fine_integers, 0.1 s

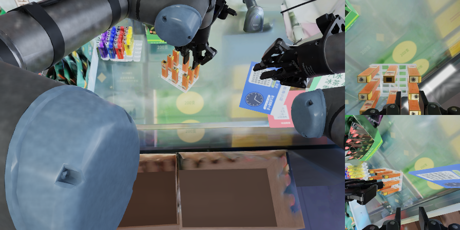R 465 -242 193, 33 54 -77, -40 -66 -64, 28. L 564 -79 104, 0 1 -100, -61 -79 -1, 28. Camera 71 -7 753, 45 -2 -89, -3 -100 1
46550,-24221,19285,-23772,6653,-2405,2811,56403,-7927,10417,-29611,10165,65,2782

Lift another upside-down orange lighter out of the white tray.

49429,-20658,19035,-25055,7410,-2011,2852,57967,-1423,16799,-31727,9059,274,2814
